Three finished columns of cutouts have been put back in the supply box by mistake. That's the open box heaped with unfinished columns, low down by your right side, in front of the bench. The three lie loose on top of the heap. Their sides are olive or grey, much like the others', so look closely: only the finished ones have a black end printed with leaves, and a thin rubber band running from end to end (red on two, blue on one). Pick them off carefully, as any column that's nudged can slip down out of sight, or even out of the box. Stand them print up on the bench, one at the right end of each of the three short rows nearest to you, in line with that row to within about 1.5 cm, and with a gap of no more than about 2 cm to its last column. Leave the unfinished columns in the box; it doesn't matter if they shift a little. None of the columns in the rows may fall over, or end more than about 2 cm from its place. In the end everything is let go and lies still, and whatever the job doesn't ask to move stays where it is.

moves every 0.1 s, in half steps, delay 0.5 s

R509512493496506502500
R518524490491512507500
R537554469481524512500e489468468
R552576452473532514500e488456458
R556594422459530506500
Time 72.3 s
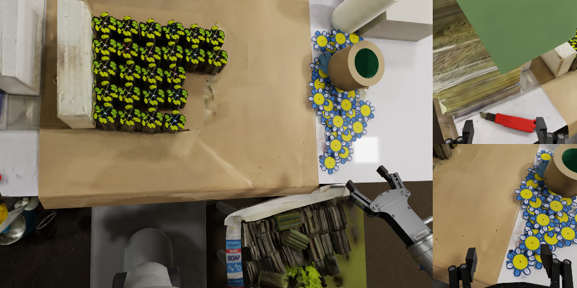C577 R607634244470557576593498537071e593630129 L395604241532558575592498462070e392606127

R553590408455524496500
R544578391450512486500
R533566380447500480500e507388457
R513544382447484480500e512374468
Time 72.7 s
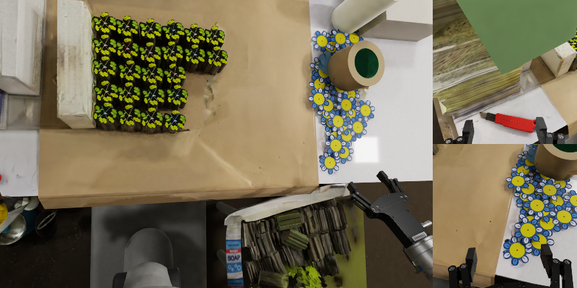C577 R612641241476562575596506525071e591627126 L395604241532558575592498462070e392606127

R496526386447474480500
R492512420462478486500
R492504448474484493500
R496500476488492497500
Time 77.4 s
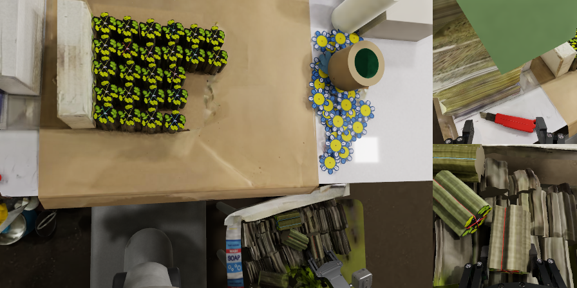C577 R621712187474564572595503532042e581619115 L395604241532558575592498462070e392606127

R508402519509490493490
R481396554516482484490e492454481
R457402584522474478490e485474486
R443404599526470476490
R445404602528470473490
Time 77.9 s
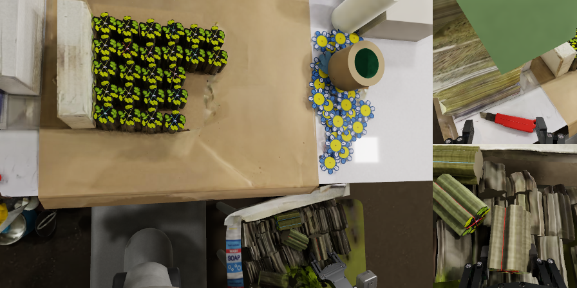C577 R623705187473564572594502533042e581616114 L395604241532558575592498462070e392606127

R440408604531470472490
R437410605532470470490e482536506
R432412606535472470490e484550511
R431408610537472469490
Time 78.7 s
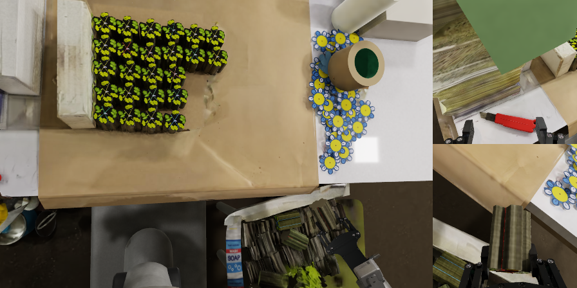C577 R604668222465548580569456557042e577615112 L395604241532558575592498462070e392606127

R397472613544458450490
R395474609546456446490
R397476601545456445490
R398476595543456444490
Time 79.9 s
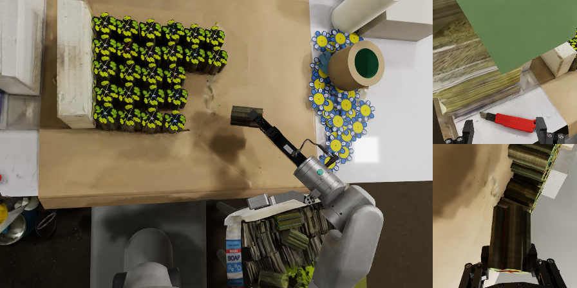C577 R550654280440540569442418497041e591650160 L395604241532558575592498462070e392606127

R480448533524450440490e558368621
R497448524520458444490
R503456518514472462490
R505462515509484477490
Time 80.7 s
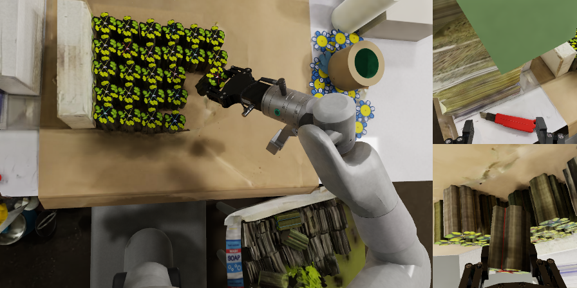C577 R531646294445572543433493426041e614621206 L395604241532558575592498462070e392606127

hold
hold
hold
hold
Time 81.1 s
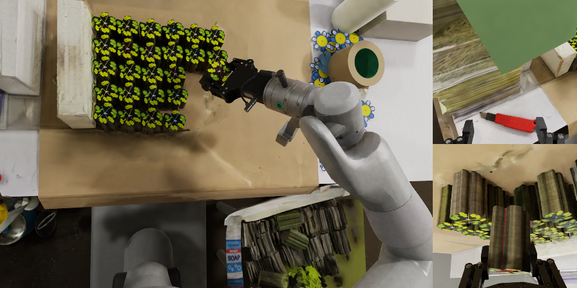C577 R532643296448575542437500422041e615614210 L395604241532558575592498462070e392606127

R492512502504498500506
R484526504510496499500
R475558503507496492500
R467578504506498487500e486510515
R467572504502502492500e487510513
R481554508501506498500
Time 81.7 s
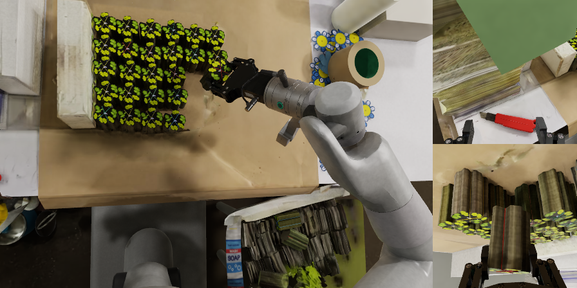C577 R531643296448573544437501422041e615614210 L395604241532558575592498462070e392606127

R490536505499506502500
R494532499
R498516499500502500514
R500508500500502500510
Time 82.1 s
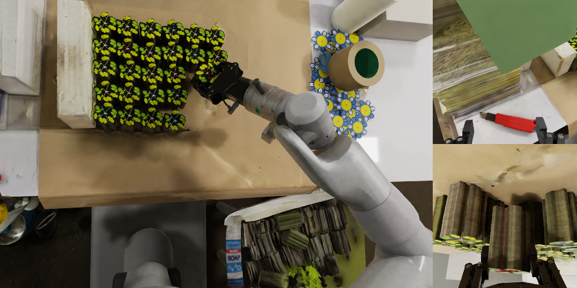C577 R527654298452574547438509422041e613616210 L395604241532558575592498462070e392606127

R499504497498500499507e502492504
Re502490504
hold
hold
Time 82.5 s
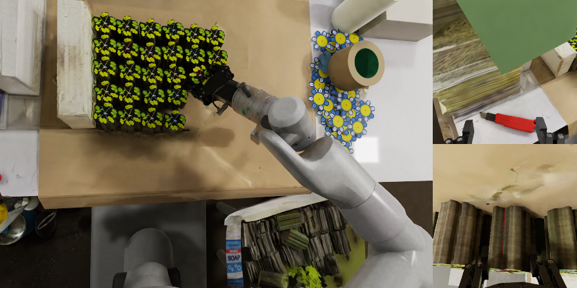C577 R525660299454574549435509425044e612619211 L395604241532558575592498462070e392606127

hold
hold
hold
hold
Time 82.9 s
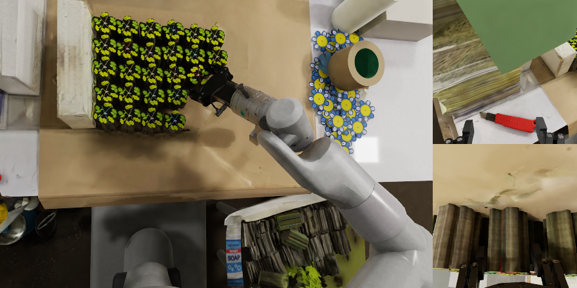C577 R525661298454574549435509424051e612618211 L395604241532558575592498462070e392606127

hold
R502488497500494500500
R507476492500490500500
R513452494505484499500
R515434490507478497500
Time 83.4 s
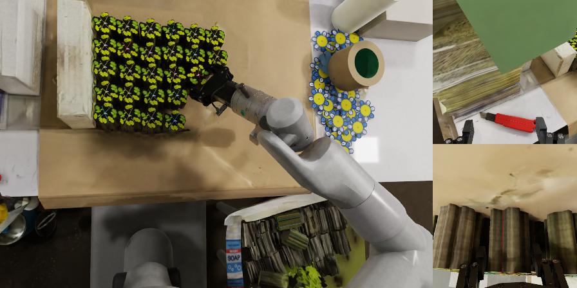C577 R525661298454574548435509424051e612618211 L395604241532558575592498462070e392606127

R496432519521496492500
R477436547537518489500
R457460533531526500500e474532524
R459482522522530511500e472540516
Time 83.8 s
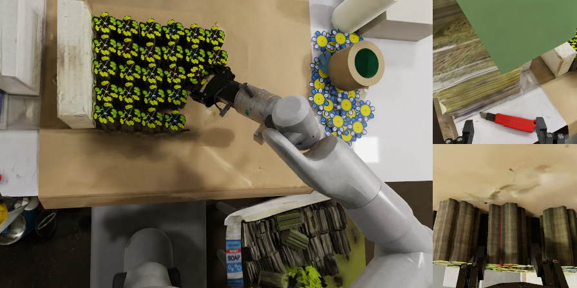C577 R526657297450574545441509420051e613615212 L395604241532558575592498462070e392606127

R473494514513534522515
R476496504504538533515
R491500492490544552510
R495500481479546569500
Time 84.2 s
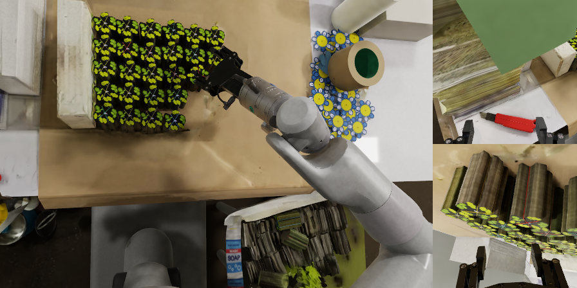C577 R524645304459566562435526429051e612615213 L395604241532558575592498462070e392606127

R515508467468544576500
R520512456461538580500
R534516448459532580500
R541518440458526582500
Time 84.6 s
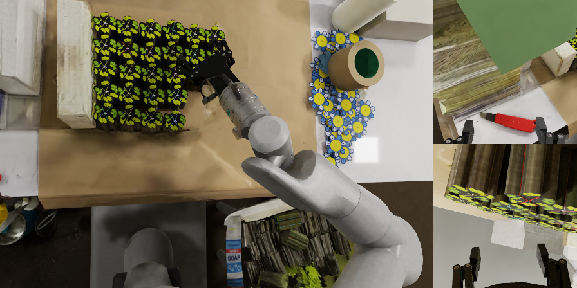C577 R521642306465555576412510453065e607626211 L395604241532558575592498462070e392606127

R555526424454518580500
R564534410453512579500
R576544394453508567500
R580552382453504558500
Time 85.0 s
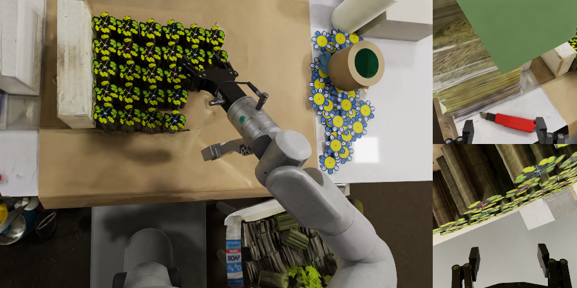C577 R524642299455551573416448484065e608634196 L395604241532558575592498462070e392606127

R581554376455502552500
R583556377456504546500
R584552380455506540500
R585552383454508538500
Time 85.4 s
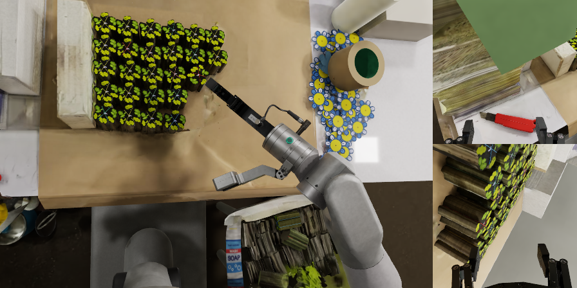C577 R534643282433539563459410512065e614630171 L395604241532558575592498462070e392606127

R583558386454510530500
R581566388451510527500
R579572391450510521500
R579580396447512517500
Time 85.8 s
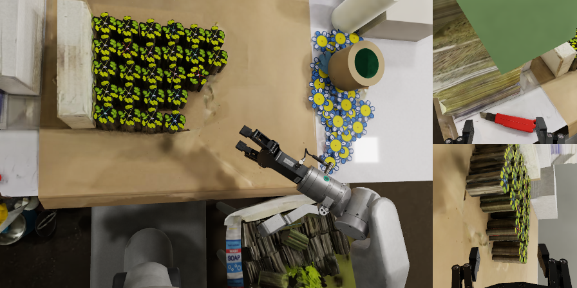C577 R549650258420529553492408539065e612622146 L395604241532558575592498462070e392606127

R579582400446512512500
R583584401444512511500e511454504
R586582404444514508500e513468510
R588580413445516506500
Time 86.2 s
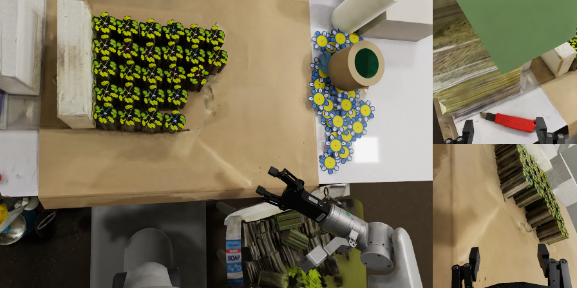C577 R565660236417528549514426566065e610609134 L395604241532558575592498462070e392606127

R589580414441516502500
R590582412437514500500e522488537
R586572416437512500500e514506527
R582558430443512498500
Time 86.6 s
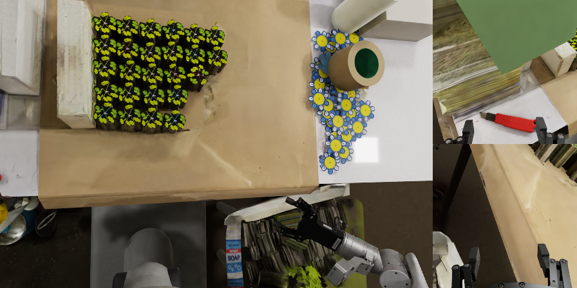C577 R580674219418536545526453585065e614598135 L395604241532558575592498462070e392606127

R557536455459508499500
R537520469473504498500e503512507
R516508484488502500500e495514492
R508502502
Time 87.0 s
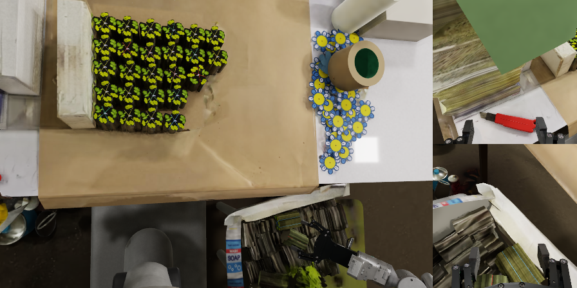C577 R598689202422552535537493593065e618593141 L395604241532558575592498462070e392606127

R499500502
hold
hold
hold
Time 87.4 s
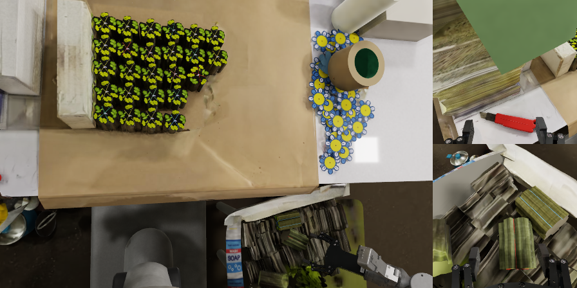C577 R609696193424560524543517589065e620595145 L395604241532558575592498462070e392606127

hold
R495508504501502498500
R490516508504502498500
R481532508500500500500
R480546506496496502500
R490542508
R503530511503500499500
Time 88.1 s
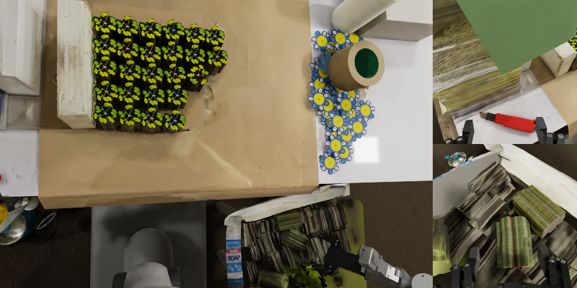C577 R609697193424560525543517589065e620596145 L395604241532558575592498462070e392606127

R505522508
R501518505e509506524
R500510504500500500465e510498522
R501504498498498499465
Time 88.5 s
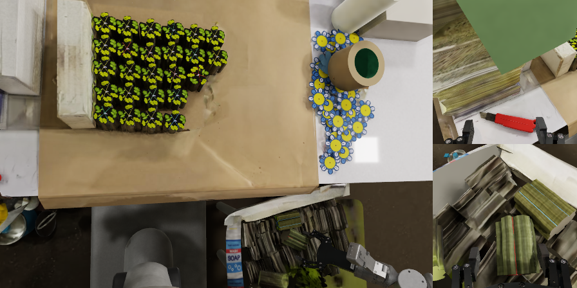C577 R605705194424560524542518589065e621600147 L395604241532558575592498462070e392606127

R503500499500500500476
R503500499500500500487
R501500498500500500487
R500500500500500500487
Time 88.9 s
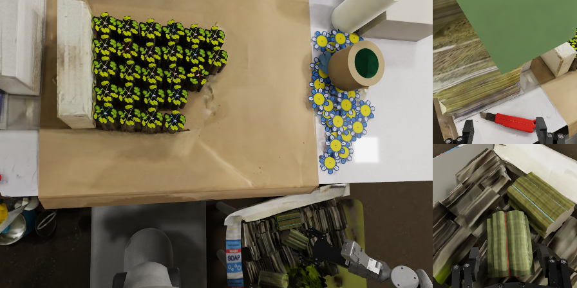C577 R605708195424560526543517588060e621603149 L395604241532558575592498462070e392606127

hold
hold
hold
hold
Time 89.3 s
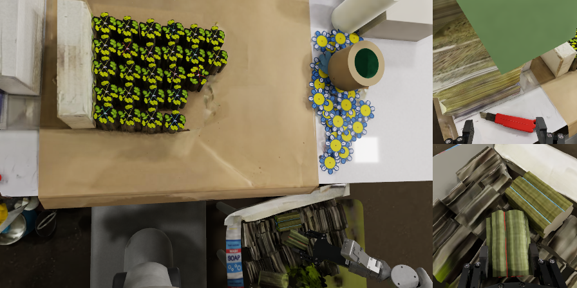C577 R606708195424560525543517589045e622602151 L395604241532558575592498462070e392606127

R503488495
R507474492
R506450487503498502490
R505434484506498501490
R464434521528494508490
R423440559550490514490e469530444
R405434580555484514490e466540444
R406422590552484510490
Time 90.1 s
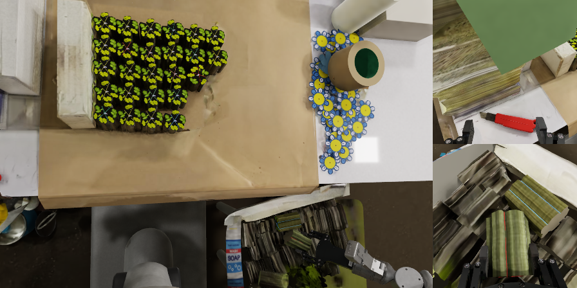C577 R607702195424559526543515589045e621599148 L395604241532558575592498462070e392606127

R408412583547480503490
R410406572545480499490
R413404571548478494490e471530466
R416404573549478488490e472542474
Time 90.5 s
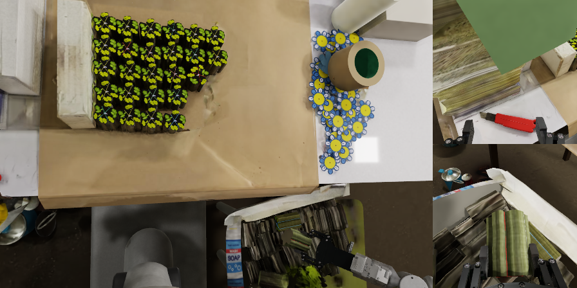C577 R597691200419548533537498593045e618597142 L395604241532558575592498462070e392606127

R422412591553480478490
R421422600554480472490
R423440608559480463490
R426458612562482458490
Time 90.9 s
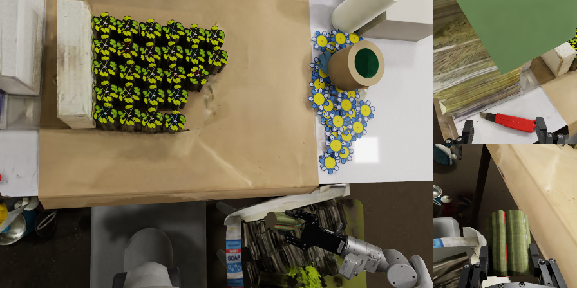C577 R579675216413536535523467592045e614602136 L395604241532558575592498462070e392606127

R433468604563484461490
R438472596563484461490
R445476588561484464490
R446476582560482466490
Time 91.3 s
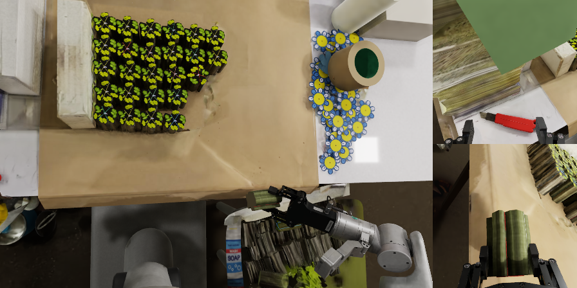C577 R562660236416542535495431572045e610614137 L395604241532558575592498462070e392606127

R450478575557478467490
R450476571555476468490
R454476568553472466490
R454474565549470464490e501522580
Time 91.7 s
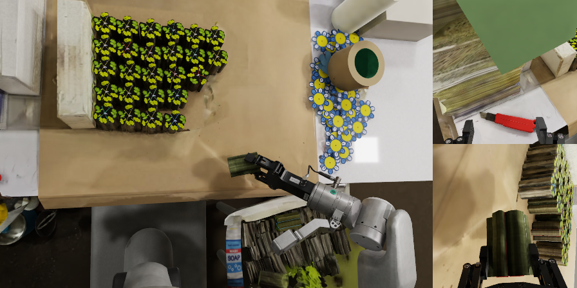C577 R550658255426550545464414535045e606631147 L395604241532558575592498462070e392606127

R457472563548464459490e537488590
R463478554546458451490
R469470547544450442490
R475462538544442435490e590382622
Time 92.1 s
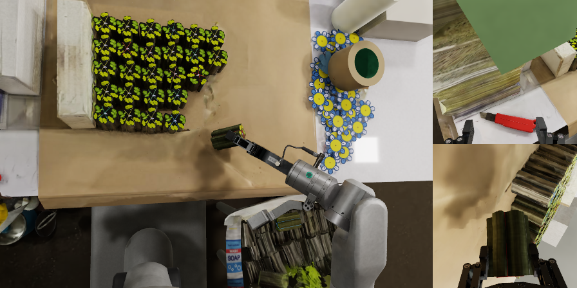C577 R541657268431551551438422494045e602643160 L395604241532558575592498462070e392606127

R490456532539446439490e587360608
R511456525534454443490
R509460520525470462490
R508468514516482477490
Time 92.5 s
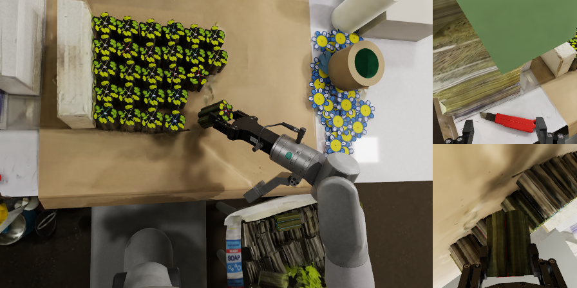C577 R534654278433556549426449457045e606641176 L395604241532558575592498462070e392606127

R506484506507492488490e511462513
R504490505e509474505
R504494505
R501496503
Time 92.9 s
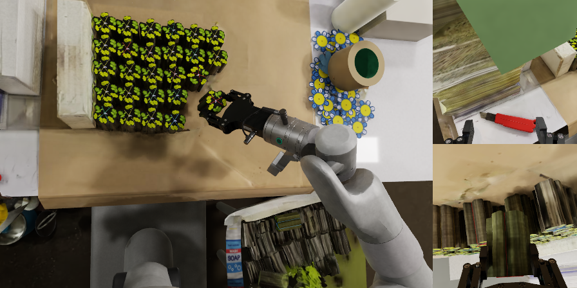C577 R531649282442570541436492423044e618621195 L395604241532558575592498462070e392606127

hold
hold
hold
hold
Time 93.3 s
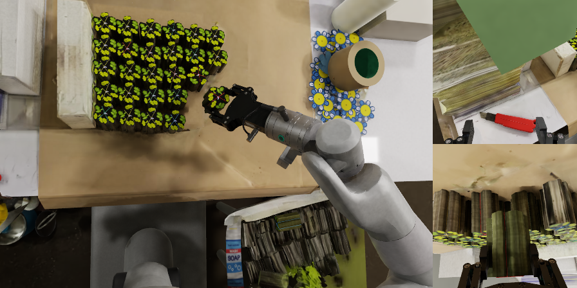C577 R532646283445573541440500420044e619615198 L395604241532558575592498462070e392606127

R492510502501500503506
R484522504
R477552507498506499500
R473570514497512498500e480528518
R475564506496510500500e487518513
R484544507500506500500
R492528505500504500500
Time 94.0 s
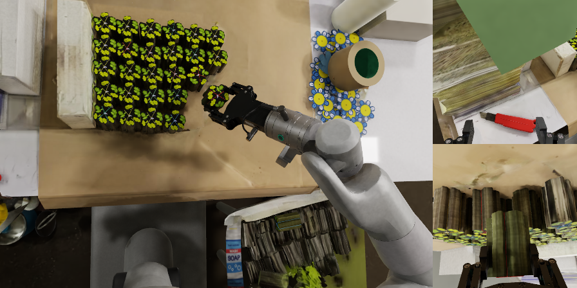C577 R531647284445572542440501420045e619616198 L395604241532558575592498462070e392606127

R496526500497504501500
R500514500497504501514
R498508499499502502512e504490500
R500502500500500500509e506488501
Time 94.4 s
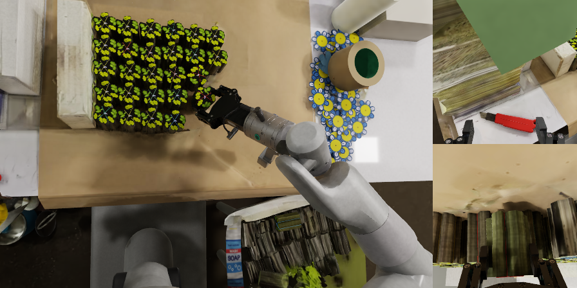C577 R527658286448573545435501424045e617620200 L395604241532558575592498462070e392606127

R506502501
hold
hold
hold
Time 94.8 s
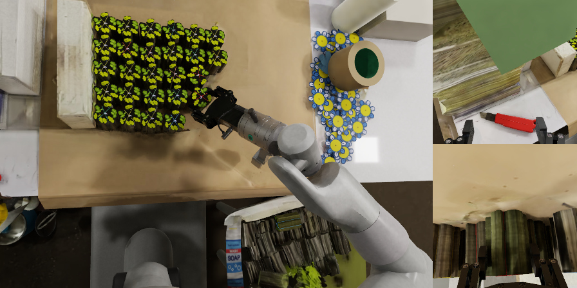C577 R526662286448573545434499425055e616622200 L395604241532558575592498462070e392606127

hold
hold
hold
hold
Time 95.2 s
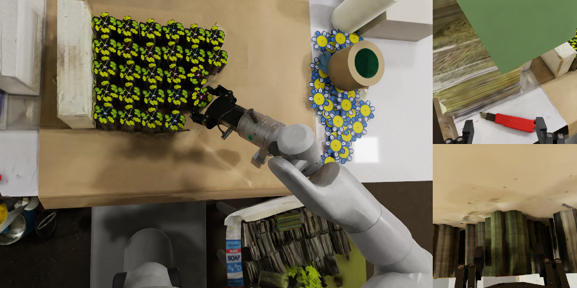C577 R526662286449573546434500425056e617619201 L395604241532558575592498462070e392606127

R503488495500494500500
R507476492500488500500
R514450497504484500500
R514432499505480503500
R493436538512506512500
R471448576518532520500e480530521
R458464566513546536500e475554503
R469470556509554547500
R490484529497558563500
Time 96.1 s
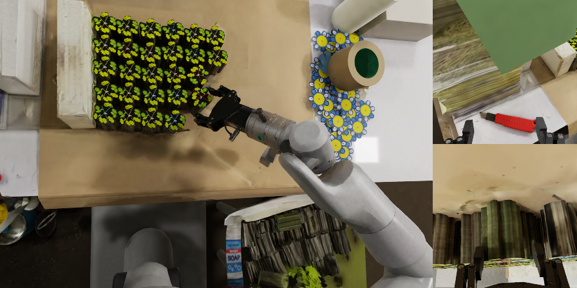C577 R527656284444572539442499419056e618617200 L395604241532558575592498462070e392606127

R503494507488560574500
R528516489477558577500
R536528475470554580500
R552542461461548580500
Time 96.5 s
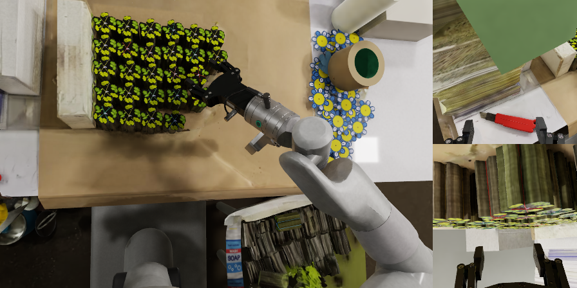C577 R523644299445553565420491440056e615622199 L395604241532558575592498462070e392606127

R556548450458542582500
R569552436455534575500e492506378
R575554422453526574500e491488368
R582544407455518566500
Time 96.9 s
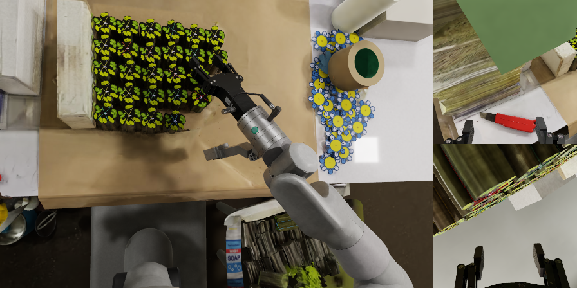C577 R527642300452534581420446475056e612632189 L395604241532558575592498462070e392606127

R583540393458510559500
R583526382464504548500
R587518375470504542500
R585512371477506530500
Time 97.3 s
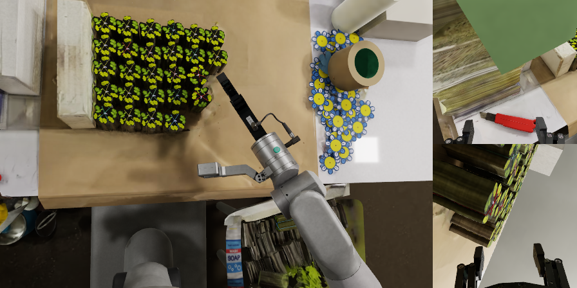C577 R540649289454532583470407519056e610634164 L395604241532558575592498462070e392606127

R583510370480508521500
R578514370480510509500
R579522368482512499500
R572544373479514488500e389454424
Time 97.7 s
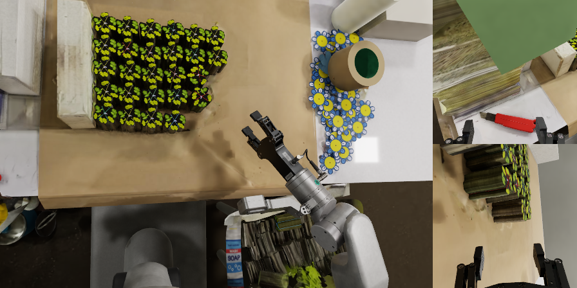C577 R555652266443531576508410542056e605624138 L395604241532558575592498462070e392606127

R572564377474516477500e382478440
R567578396475516468500
R567592405473516463500
R558604418473514460500e405538492
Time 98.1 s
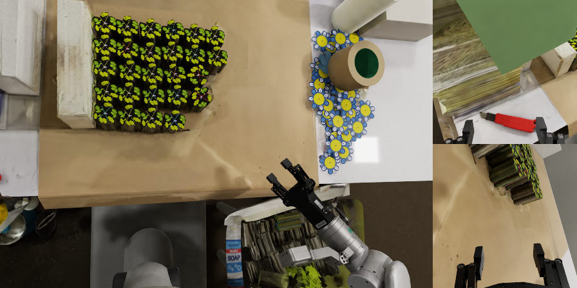C577 R570653241443534575517416551056e590611117 L395604241532558575592498462070e392606127

R554614430472512457500e410552502
R545604452476510462500
R537596457478508466500
R524566472484506476500
